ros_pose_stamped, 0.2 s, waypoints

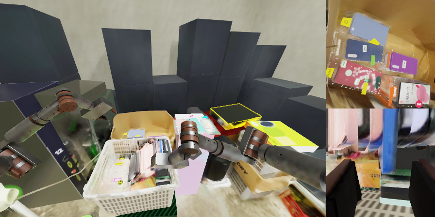R 495 3 892, 38 31 -87, 14 -95 -27, 31. L 769 351 1022, 60 -27 -75, 25 -83 50, 72. Base. Camera 147 -1 1416, 87 0 -49, 0 -100 0
right_pose: {position: {x: 0.4947, y: 0.0025, z: 0.8918}, orientation: {x: -0.967, y: -0.044, z: -0.203, w: 0.150}}
right_gripper: {position: 0.0309}
left_pose: {position: {x: 0.7687, y: 0.3513, z: 1.0221}, orientation: {x: 0.913, y: 0.201, z: 0.284, w: 0.212}}
left_gripper: {position: 0.0716}
base: {forward: 0.0000, left: 0.0000, turn_left: 0.000}

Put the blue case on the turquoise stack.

right_pose: {position: {x: 0.4937, y: 0.0002, z: 0.8911}, orientation: {x: -0.967, y: -0.046, z: -0.196, w: 0.154}}
right_gripper: {position: 0.0302}
left_pose: {position: {x: 0.7688, y: 0.3513, z: 1.0222}, orientation: {x: 0.913, y: 0.201, z: 0.285, w: 0.212}}
